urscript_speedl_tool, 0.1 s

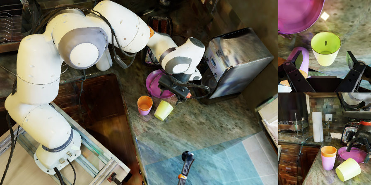R 158 923 438, -21 94 -28, 81 0 -58, 87. Camera 1009, 1 89 46, 100 -1 0

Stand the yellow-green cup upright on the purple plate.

speedl(in_tool([0.000, -0.003, 0.077, 0.00, 0.00, 0.00]), a=5)
rq_move(0)
